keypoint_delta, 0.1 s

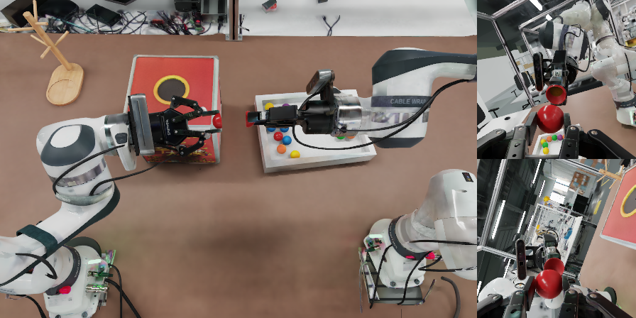R 42 551 326, -100 5 -1, 4 94 35, 34. L -43 561 323, 98 6 21, 17 36 -92, 34. Camera 1027, 2 92 38, 100 -2 0

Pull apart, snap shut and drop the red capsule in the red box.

R502503500501536519499473496 L494498500495489530507513468
